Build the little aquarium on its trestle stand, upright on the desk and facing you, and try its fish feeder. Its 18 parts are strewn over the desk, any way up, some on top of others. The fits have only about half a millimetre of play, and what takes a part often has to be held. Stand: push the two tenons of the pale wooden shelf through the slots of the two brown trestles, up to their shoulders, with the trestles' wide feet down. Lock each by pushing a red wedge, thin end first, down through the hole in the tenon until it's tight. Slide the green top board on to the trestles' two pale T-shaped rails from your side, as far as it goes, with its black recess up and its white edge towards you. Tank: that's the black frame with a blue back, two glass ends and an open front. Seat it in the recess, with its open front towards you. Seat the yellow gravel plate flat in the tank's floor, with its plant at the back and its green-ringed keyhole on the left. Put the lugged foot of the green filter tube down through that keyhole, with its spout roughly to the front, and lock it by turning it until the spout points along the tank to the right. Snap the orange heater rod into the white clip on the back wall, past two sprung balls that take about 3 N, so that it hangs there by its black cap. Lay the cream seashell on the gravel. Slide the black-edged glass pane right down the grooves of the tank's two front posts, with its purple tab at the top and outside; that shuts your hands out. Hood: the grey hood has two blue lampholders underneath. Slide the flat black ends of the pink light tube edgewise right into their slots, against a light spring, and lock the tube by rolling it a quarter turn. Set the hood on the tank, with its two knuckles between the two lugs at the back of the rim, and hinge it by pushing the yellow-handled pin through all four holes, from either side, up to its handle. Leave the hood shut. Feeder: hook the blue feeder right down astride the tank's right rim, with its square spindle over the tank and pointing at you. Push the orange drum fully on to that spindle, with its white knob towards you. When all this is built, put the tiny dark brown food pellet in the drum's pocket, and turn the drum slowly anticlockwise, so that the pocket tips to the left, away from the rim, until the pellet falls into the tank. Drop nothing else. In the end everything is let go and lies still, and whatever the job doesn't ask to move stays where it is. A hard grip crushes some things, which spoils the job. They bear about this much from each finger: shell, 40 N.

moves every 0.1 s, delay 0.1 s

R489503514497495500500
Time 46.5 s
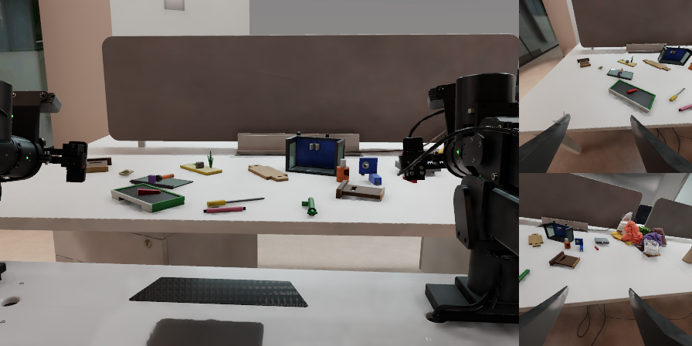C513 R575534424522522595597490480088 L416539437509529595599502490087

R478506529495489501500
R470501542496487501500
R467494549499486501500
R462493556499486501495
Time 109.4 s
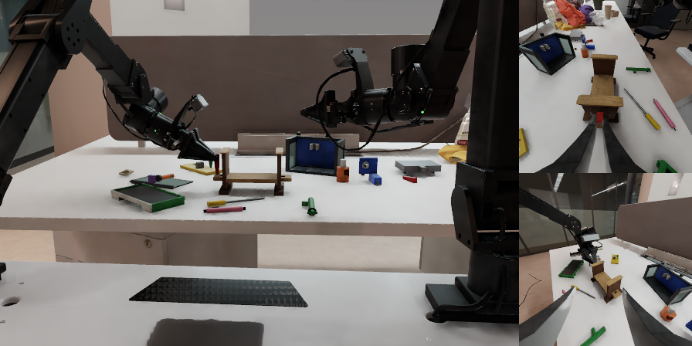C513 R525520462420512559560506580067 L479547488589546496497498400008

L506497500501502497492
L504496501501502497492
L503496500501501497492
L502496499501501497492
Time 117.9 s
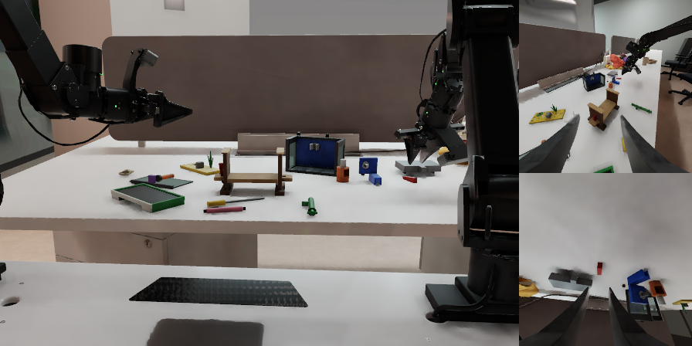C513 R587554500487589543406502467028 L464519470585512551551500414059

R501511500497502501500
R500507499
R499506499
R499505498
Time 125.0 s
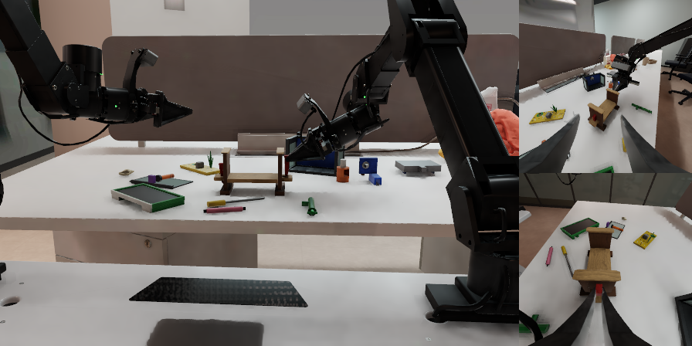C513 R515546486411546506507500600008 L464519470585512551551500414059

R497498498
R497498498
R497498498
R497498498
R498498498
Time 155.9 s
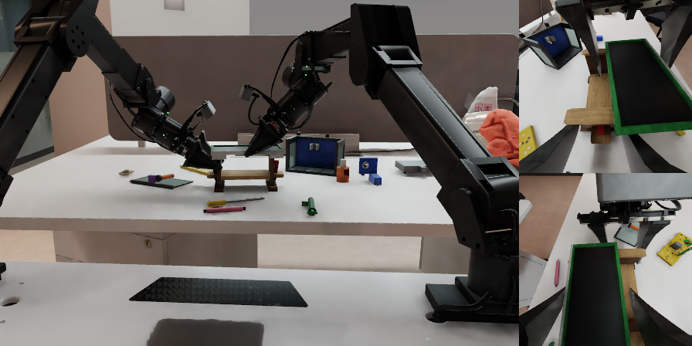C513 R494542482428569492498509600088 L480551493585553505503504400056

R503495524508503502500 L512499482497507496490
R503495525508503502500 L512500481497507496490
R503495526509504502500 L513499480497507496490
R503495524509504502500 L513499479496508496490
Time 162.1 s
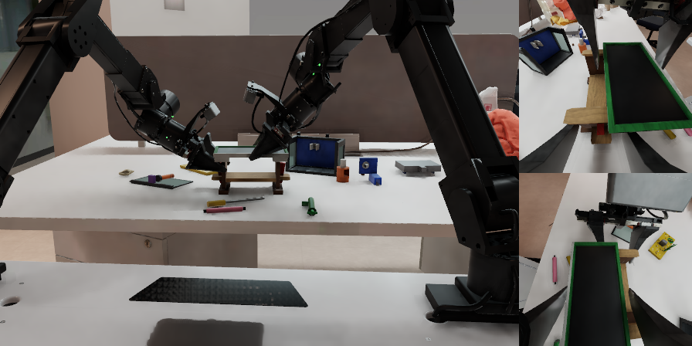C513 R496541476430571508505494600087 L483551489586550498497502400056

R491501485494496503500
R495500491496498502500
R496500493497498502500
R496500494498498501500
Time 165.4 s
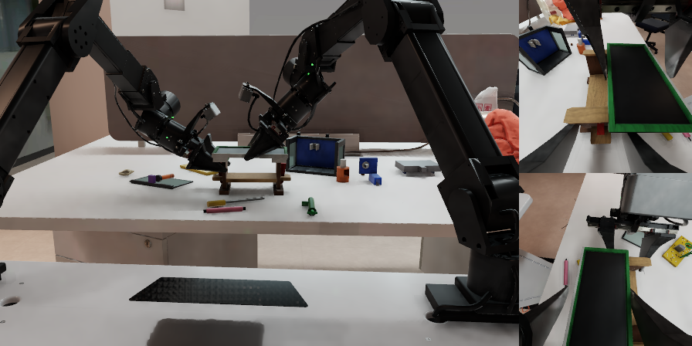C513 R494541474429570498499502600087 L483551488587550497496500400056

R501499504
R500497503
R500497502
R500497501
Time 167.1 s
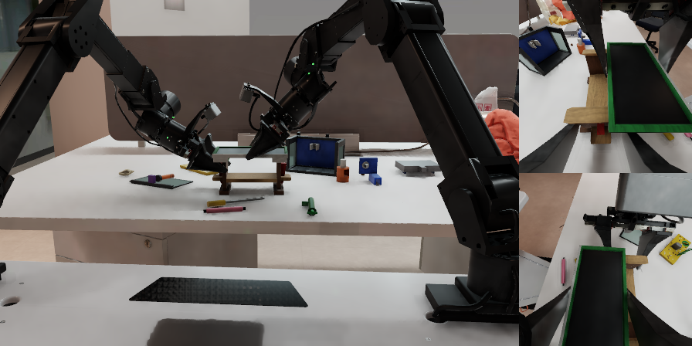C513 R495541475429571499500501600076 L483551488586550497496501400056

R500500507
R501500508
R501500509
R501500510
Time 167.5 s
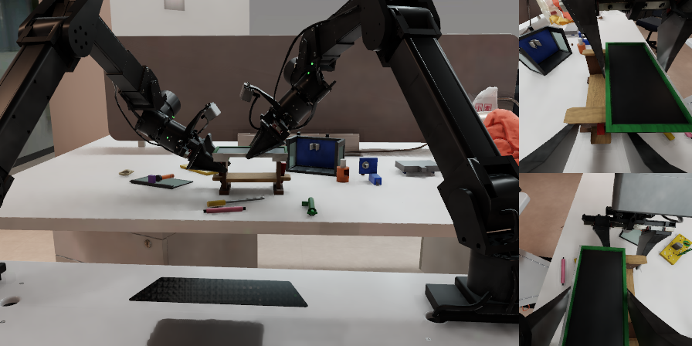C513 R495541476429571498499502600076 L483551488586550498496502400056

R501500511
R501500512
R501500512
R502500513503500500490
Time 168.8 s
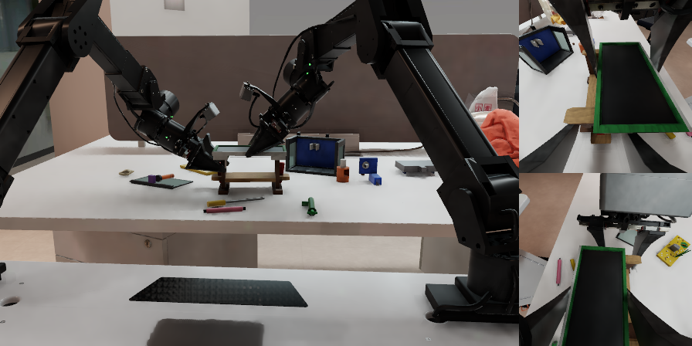C513 R494541479428569497498503600076 L483551489586551498497502400056

R502500505
R502500505
R502500504
R502500504
R502500504
R502500504
R502500503
R501500503
R502500503
R501500503
R501500503
R501500503
R502500504501499499490
R502500504501498499490
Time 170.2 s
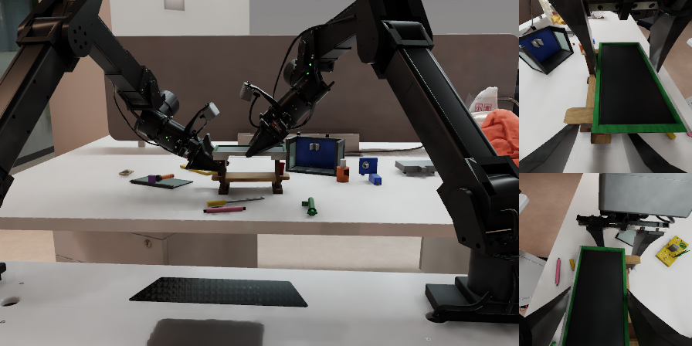C513 R494541479428570497498502600076 L483551489586550499497502400056

R501500506
R501500508
R501500510
R501500512 L501499498
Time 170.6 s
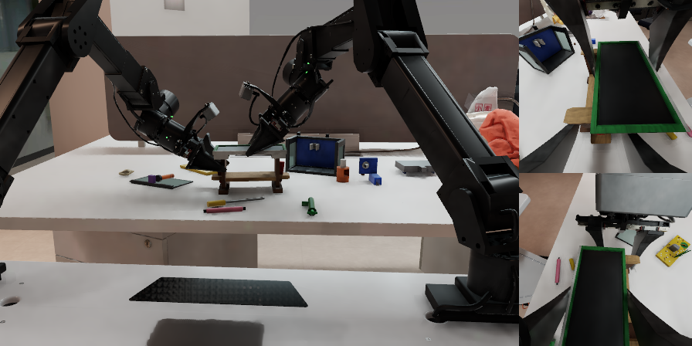C513 R494541480429570495497504600076 L483551489586551499498502400056

R502500513 L502499496
R503500514 L503499495
R503500512503501500514 L504499493499503499490
R504500511503502500510 L504499492500504499490
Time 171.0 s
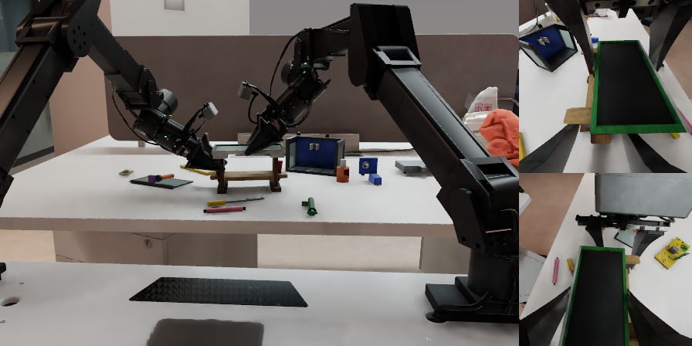C513 R493541482429570493494504600077 L482551491586552501501502400056

R504500510503502500509 L505499491499504498490
R504501505 L505499491499504498490
R504501505 L505499491499504498490
R504501505 L505499491499504498490
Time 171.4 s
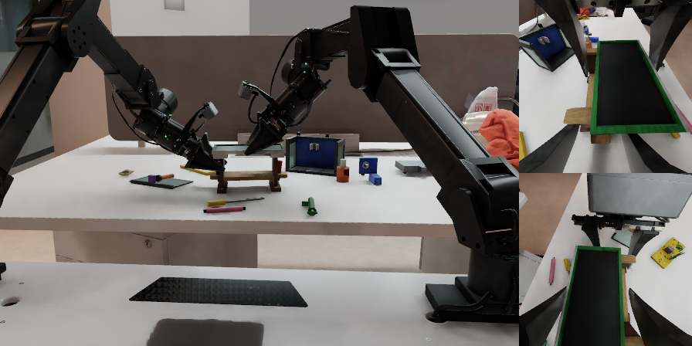C513 R493541484429570495496502600087 L482551491586552501500502400056

R504501505 L505499491499504498490
R503501507500501501500 L505499491499504498490
R502500509499500501500 L505499491499504498490
R502500512 L505499491499504498490
R502499512 L506499490499504498490
R501499508 L506499490499504498490
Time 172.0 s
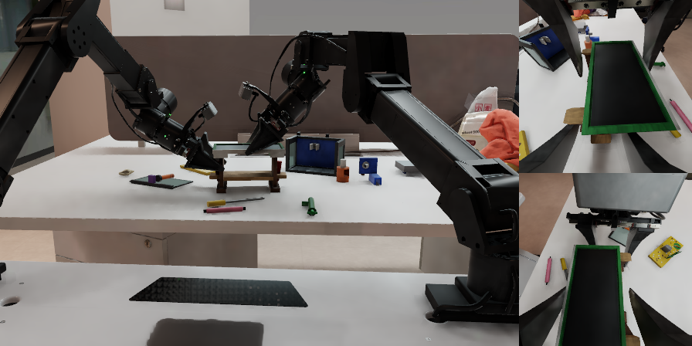C513 R494541486429570495496503600088 L481551491585552502501502400056

R501499508502502502500 L506500490499504498490
R501499508502501502500 L506500490499504498490
R501499507502501502500 L506499490499504498490
R501499507502501502500 L506499490499504498490
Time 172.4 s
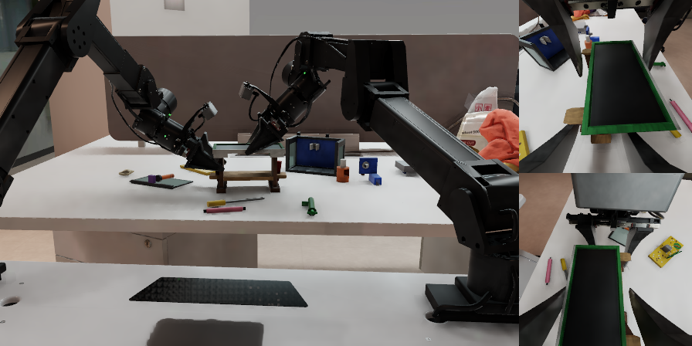C513 R494541486428570494496504600088 L481551491586552502501502400056

R501499507502501502500 L506499490499504498490
R501499507502501502500 L506499490499504498490
R501499507502501501500 L506499490499504498490
R501499507502501501500 L506499490499504498490
R501499507502501501500 L506499490499504498490
R501499507502501501500 L506499490499504498490
R501499507502501501500 L506499490499504498490
R501499507502501501500 L506499490499504498490
R501499507502501501500 L506499490499504498490
R501499507502501501500 L506499490499504498490
R502499505501501502500 L506499490499504498490
R502499503503504503500 L506499490499504498490
R503499499504506504500 L506499490499504498490
R503500499504506504500 L506499490499504498490
R503498497506506503500 L506499490499504498490
R502499495503505502500 L505500491498504498490
R501500492501505502500 L505499491498504498490
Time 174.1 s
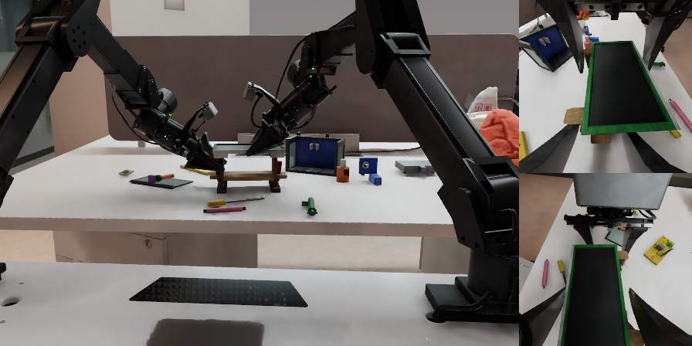C513 R495541485425566503503499600088 L482551491586552502500503400056

R501501491500504501500 L505499491498503498490
R501501490499504501500 L505499493498503498490
R501502488498504502500 L504499494499502498490
R500502489497502501500 L504499494
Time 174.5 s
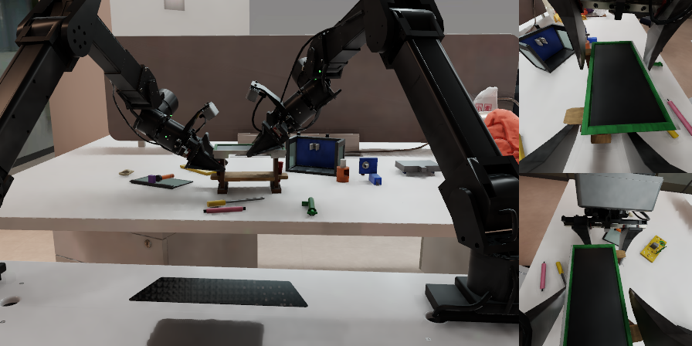C513 R496541484424564510510496599088 L482551490586551500498502400056

R498502491497500500500 L502499497
R498501492497500500500 L502499498
R498501492497499500500 L502499498
R498502492496499500500 L502499498
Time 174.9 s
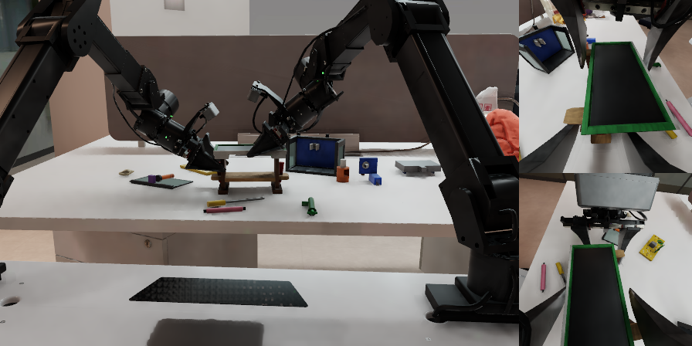C513 R496541483423563511511496599088 L482551489586551500498502400056

R498502492496499500500 L502499498
R498501492497499500500 L502499498
R498501493
R497501494
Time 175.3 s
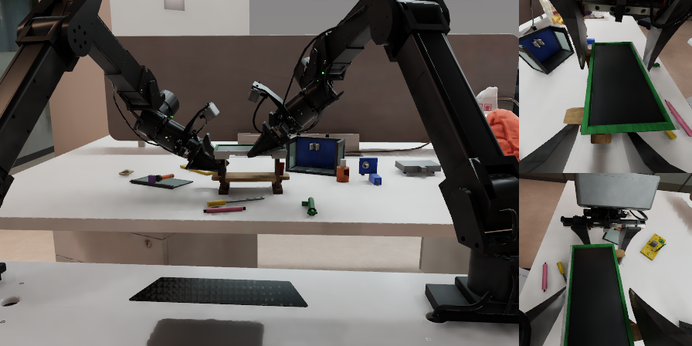C513 R496541483424564511511497599088 L483551489586550499498502400056

R497501496
R497501496
R497500496 L499500502
R498500496 L497500503
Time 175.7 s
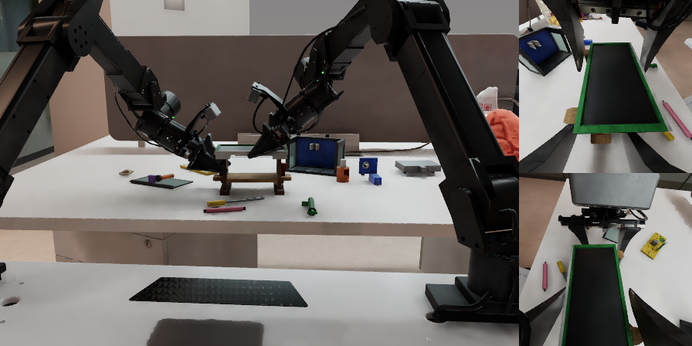C513 R497541483424565511512497599087 L484551488587550497496502400056

R498500497 L498500503
R498499497 L497500503
R498498498 L497500503
R499498498 L497500503
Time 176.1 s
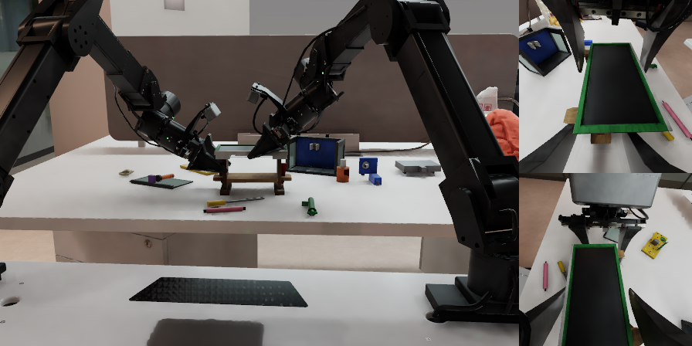C513 R496541482424564510511497599087 L484551488587550497496502400056

L498500503
L498500503
R499500499499499500500 L498500503
R499500498498499499500 L498500502
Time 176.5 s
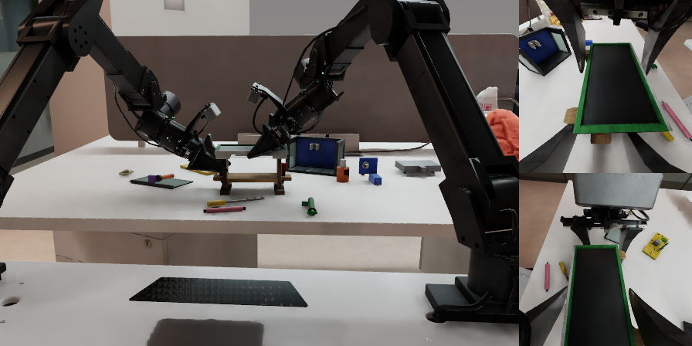C513 R496541482424564509511498599087 L484551488587550497496501400056

R499500498498499498500 L498500502
R500504498 L499501501
R500506498 L499501501
R501506500
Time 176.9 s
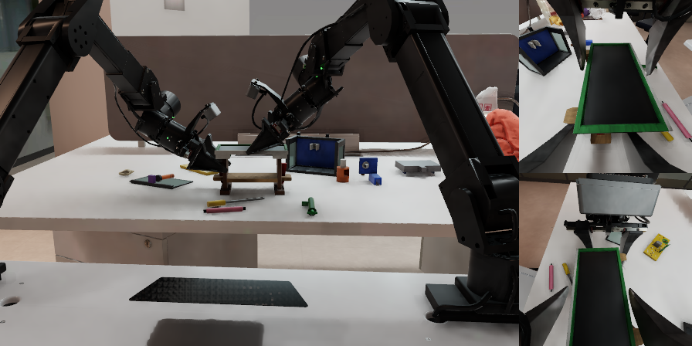C513 R496540481424565508510500599087 L484551488587550497496501400056

R501506501
R501506500
R501504500
R501502500
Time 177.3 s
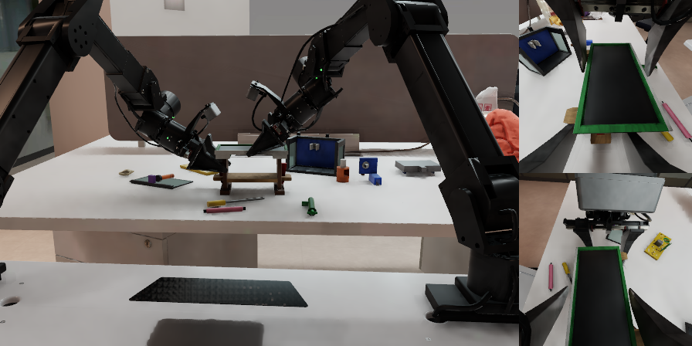C513 R496540481424565508510500599087 L484551488587550497496501400056

R501502500
hold
R500502502
R499502504
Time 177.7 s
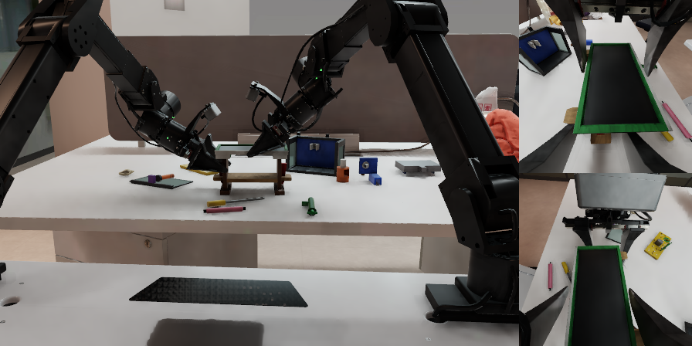C513 R496541481425565508510500599087 L484551488587550497496501400056

R499501507
R499499508
R500499509
R500500509
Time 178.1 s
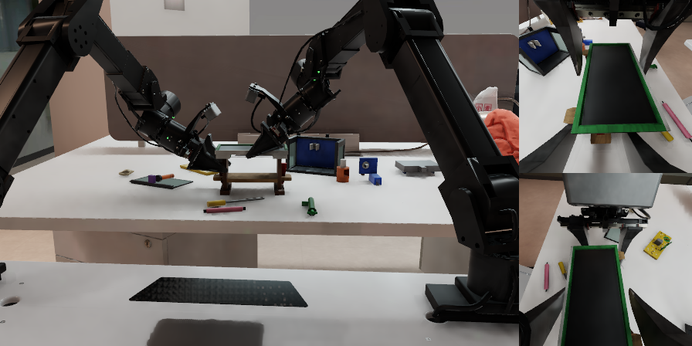C513 R495542484425566507510501600087 L484551488587550497496501400056

R499500509
R500499509
R501499507
R501498506
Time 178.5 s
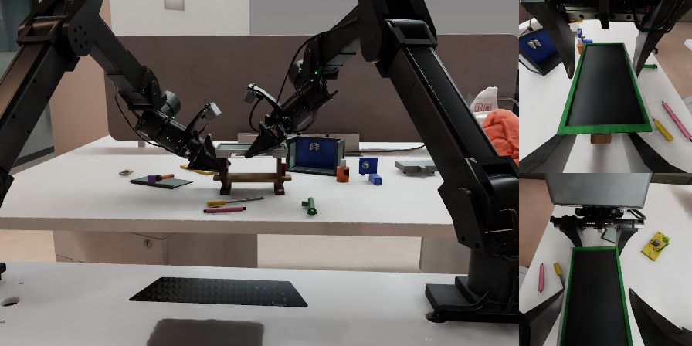C513 R495542486425566507509501600087 L484551488587550497496501400056

R501499505
R501499505
R501499506
R501499505
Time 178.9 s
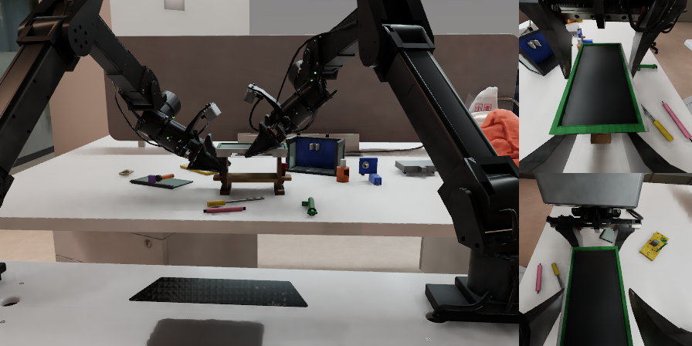C513 R495542488425566507509501600087 L484551488587550497496501400056

R501499503
R501498502
R501498502
R501498501
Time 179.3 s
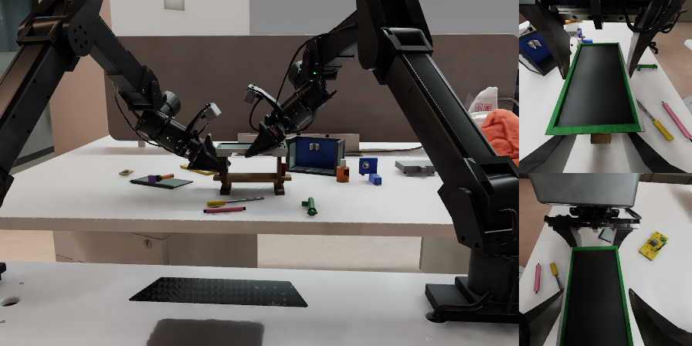C513 R495542488425566507509501600087 L484551488587550497496501400056

R501498501
R501499501
R501499501
R501499501
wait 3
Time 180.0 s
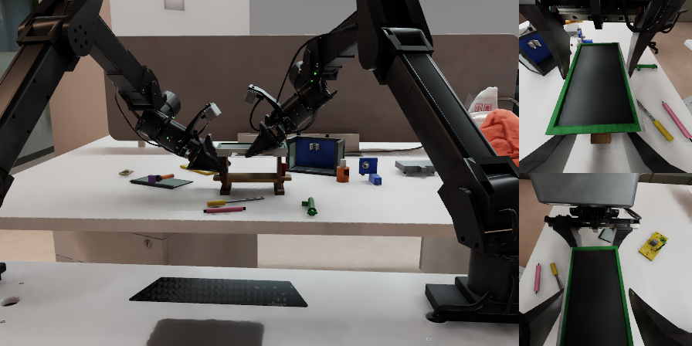C513 R495542488425565507509501600087 L484551488587550497496501400056

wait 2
R500499499 L500500500500500500514
R500499497 L500500500500500500513
R506495496500501500500 L497496500500500500511
R511490494499502501500 L498484500501501495500
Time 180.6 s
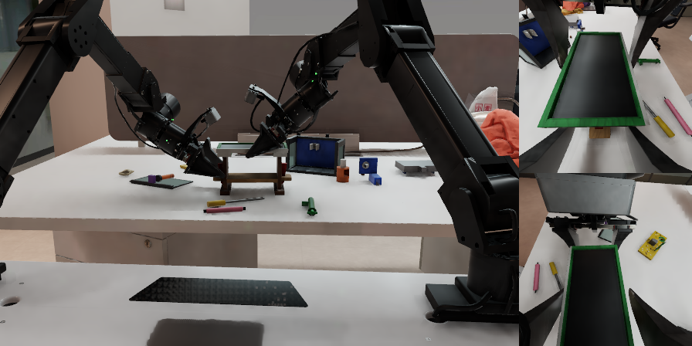C513 R496542488425566508510500599087 L482554487584554498498499400067

R514479492498506498500 L494480500502499494500
R513471490497508496500 L491477501503499494500
R517455486496516492500 L489474501503498494500
R521446481495523489500 L487473499503496494500
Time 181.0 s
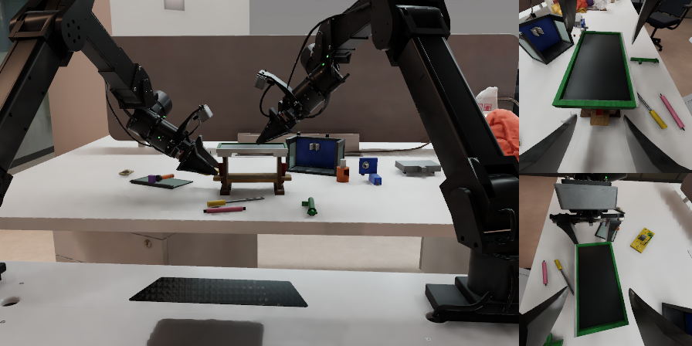C513 R503531486431570517522499597087 L477551487584554501502499400067

R532447489496534488471 L485465493505491493500
R540455498497542488471 L483457490507486491500
R547477512499548491460 L485451488509482488500
R551490521502551494468 L488451487510480486500
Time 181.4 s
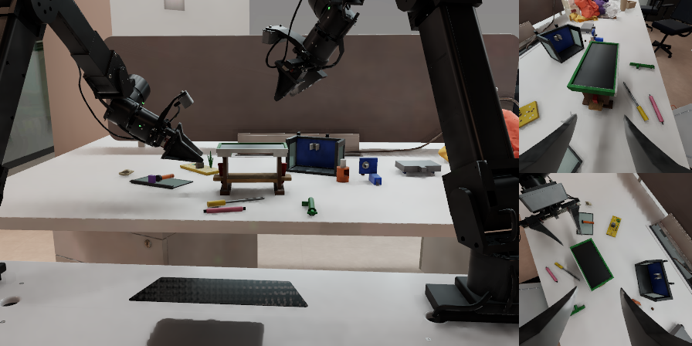C513 R517512485457579545564491576049 L468541481585550518520501402067

R550501530506552498477 L493454486510482484500
R550504535510552501491 L496455487510484482500
R544515539515550505500 L499460488509488482500
R539524542519549507500 L500463489508491483500
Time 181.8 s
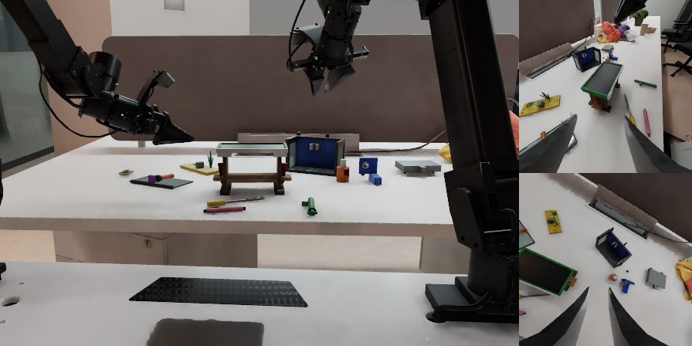C513 R536514496497572569596484521027 L464530475584534542544503410067

R526537542520542508500 L502469491507495486500
R516545539519535508500 L503473493507498488500
R507541532517526507500 L503477494506499491500
R503534527515521507500 L503480495506500492500
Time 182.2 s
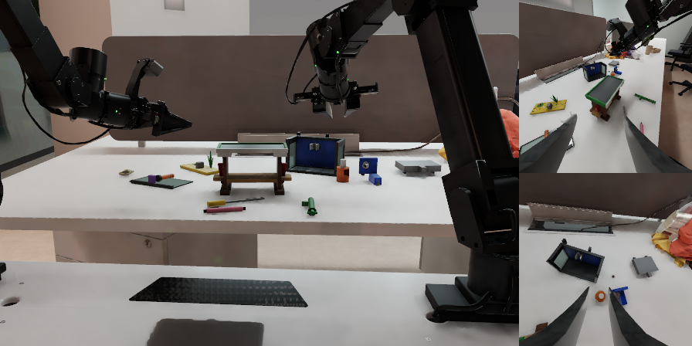C513 R544531510526557578596492474027 L463525472583522551552500415067

R503523521511515505500 L503481495506501493500
R502517516508510504500 L504482494506501493500
R501508512505506502500 L504484496506502495500
R501504510503503501500 L504486497505503497500
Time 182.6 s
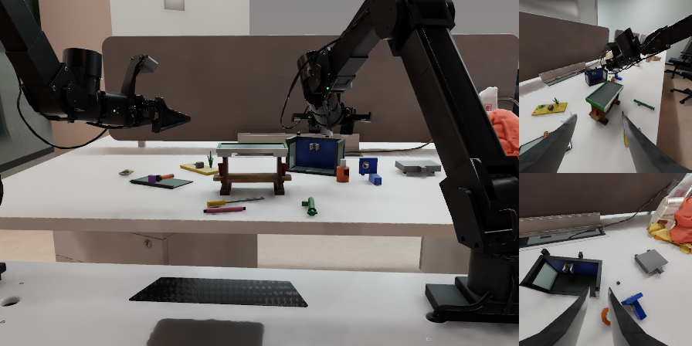C513 R545538516535551579592499460027 L463522471583516553554498416067

R500503506 L504488498505503498500
R500504504 L504489498504503498500
R499504502 L504489498504503499500
R498503502 L504489498504503499500
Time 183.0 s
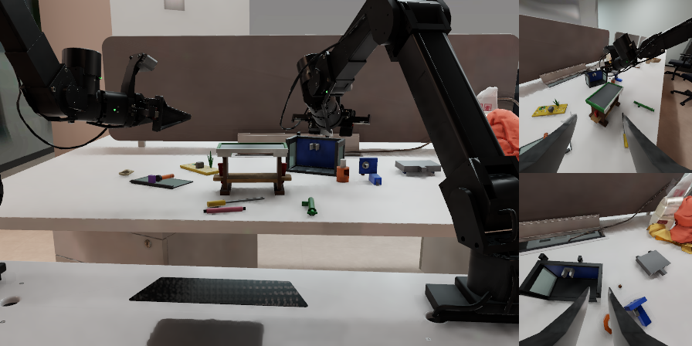C513 R546539517535550579591500459027 L463522471583515553554498416067

R498502501 L504491498504503499500
R498502501 L502494498503502499500
R498502501 L501497499
R498503501
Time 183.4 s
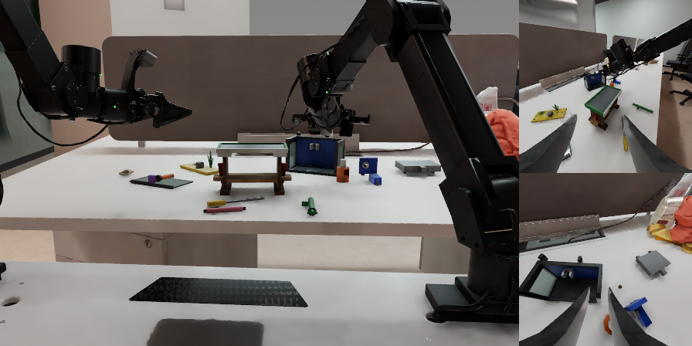C513 R546539517535550579591500459027 L463520471585512552552500415067

R498502500
hold
hold
hold
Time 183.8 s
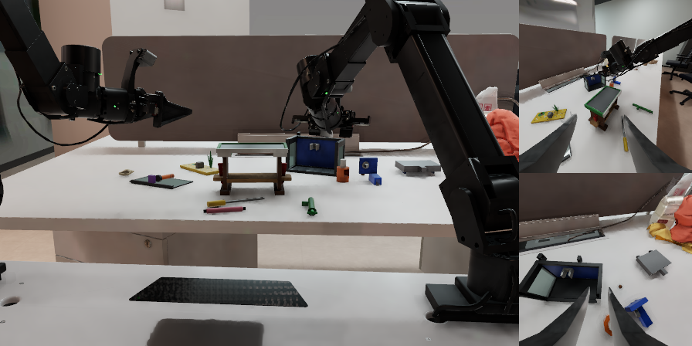C513 R546539517536550579591500459027 L464519471585512552552501415067

hold
R502504506
R504508512
R505510513
R507509512
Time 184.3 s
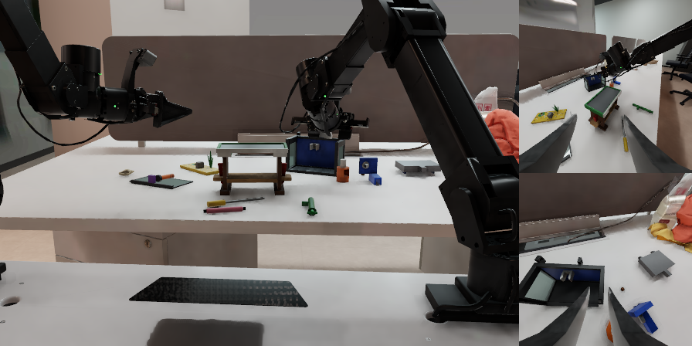C513 R547542521536550579591500458027 L464519471585512552552501415067

R505506511
R503505510
R501505507
R501505506
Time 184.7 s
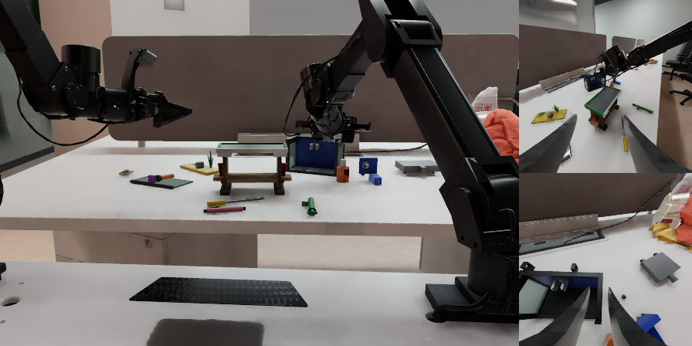C513 R549543524536549579591501458027 L464519471585512552552501415067

R501505506
R502505506
R502506505
R501504503
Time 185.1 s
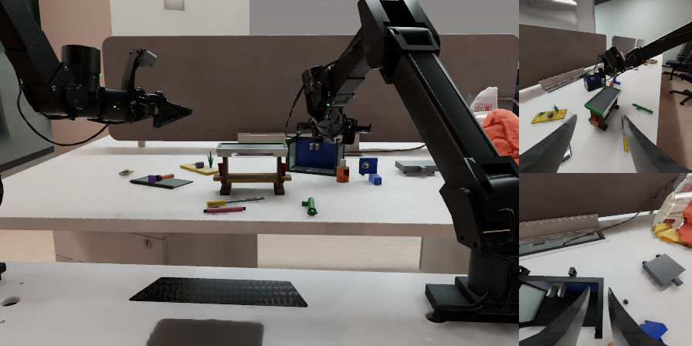C513 R549545527536549579591501458027 L464519470585512552552501415067

R500503501
R499502501499499500473
R499502500499499500473
R500502500499499500486
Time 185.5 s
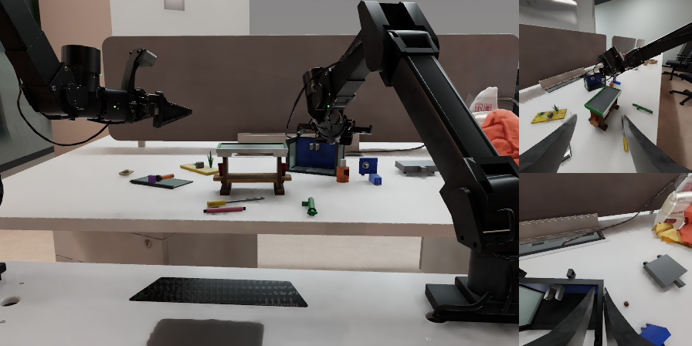C513 R550545527536549579591501458011 L464519470585512552552501415067

R499502499499499500492
R499502499499499500492
R499502500499499500492
hold
R499502499
R499502499
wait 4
R500492499
R500483500
R500474499
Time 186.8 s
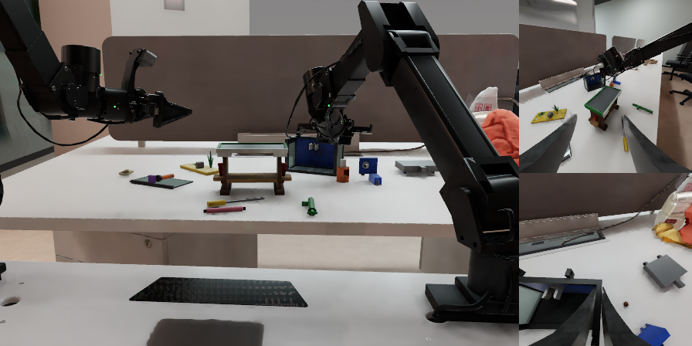C513 R550545527536550579591500459008 L464519470585512552552501415067

R501465500
R497447498505501500492
R493430496507500501492
R480422485507496502492
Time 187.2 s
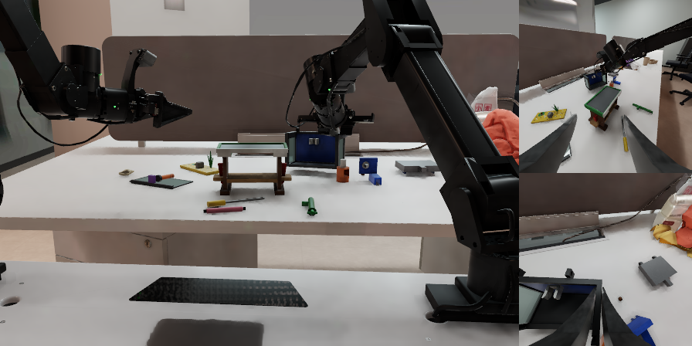C513 R548535525534554577592497461008 L464519470585512552552501415067

R470426475506492502492
R459442466504489502492
R454456461502487502492
R453468458502486503492
